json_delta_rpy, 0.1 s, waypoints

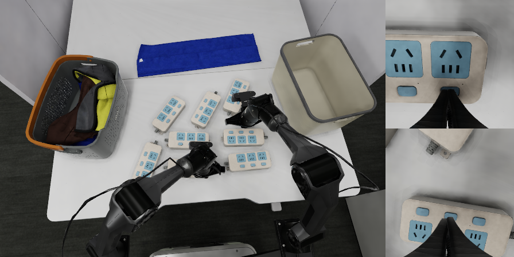R 405 -190 96, 15 6 -99, 8 -100 -5, 0. L 236 -12 42, -4 3 -100, -13 -99 -2, 0. Camera 39 21 1004, 37 -2 -93, -9 -100 -2

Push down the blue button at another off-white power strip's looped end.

{"right": {"position": {"x": -4.0, "y": -22.5, "z": -2.5}, "rotation": {"roll": -0.9, "pitch": 1.0, "yaw": -4.4}}, "left": {"position": {"x": -1.8, "y": 2.2, "z": -4.0}, "rotation": {"roll": 0.8, "pitch": 0.3, "yaw": 0.0}}}
